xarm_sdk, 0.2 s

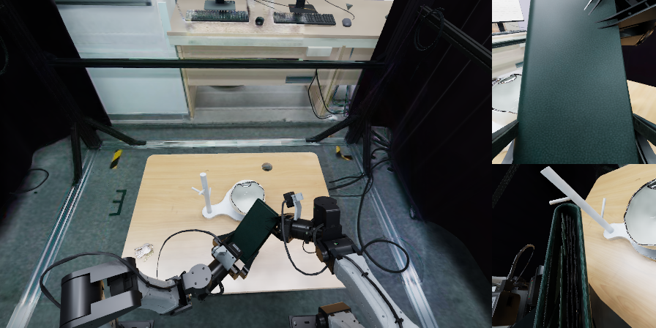R 258 -132 211, 37 87 -31, 52 -47 -71, 15. L 217 -68 145, 71 -70 -6, -71 -70 -6, 90. Camera -58 -45 885, 62 -4 -78, -3 -100 3
right.set_servo_cartesian([257.6, -131.8, 211.1, -113.8, -38.8, -7.3])
right.set_gripper_position(132)
left.set_servo_cartesian([217.5, -68.1, 145.3, -135.2, -85.2, -89.8])
left.set_gripper_position(782)

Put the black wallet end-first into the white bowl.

right.set_servo_cartesian([262.3, -133.8, 213.1, -114.4, -39.1, -6.8])
right.set_gripper_position(0)
left.set_servo_cartesian([212.5, -64.2, 148.6, -135.4, -85.3, -89.6])
left.set_gripper_position(850)
